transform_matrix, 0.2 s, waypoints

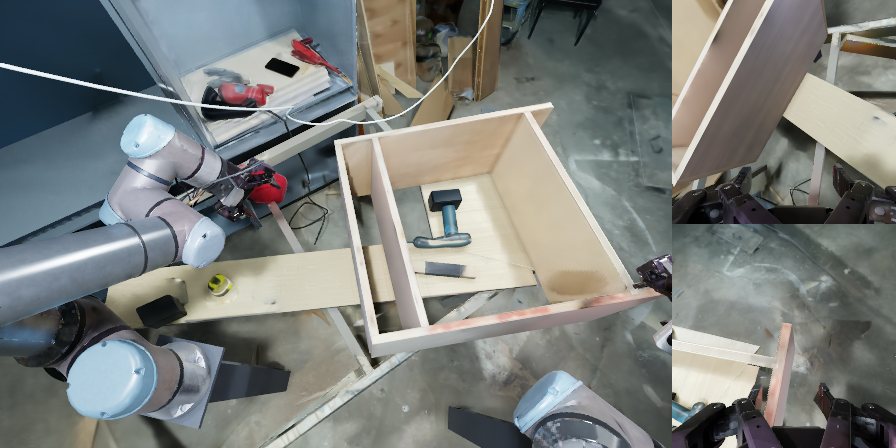R 294 -466 347, 19 -19 -96, -86 -50 -7, 64. L 414 309 298, 18 -38 -91, -74 55 -38, 88. Camera 74 18 966, 41 15 -90, 19 -98 -8
right matrix: 0.467 -0.864 0.188 0.294 -0.846 -0.498 -0.190 -0.466 0.258 -0.070 -0.964 0.347; gripper: 0.064
left matrix: -0.645 -0.744 0.177 0.414 -0.742 0.552 -0.381 0.309 0.186 -0.377 -0.907 0.298; gripper: 0.088

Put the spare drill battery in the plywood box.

right matrix: 0.466 -0.864 0.188 0.294 -0.846 -0.498 -0.190 -0.466 0.258 -0.070 -0.964 0.347; gripper: 0.063
left matrix: -0.420 -0.887 0.192 0.413 -0.884 0.352 -0.309 0.419 0.206 -0.300 -0.931 0.235; gripper: 0.087
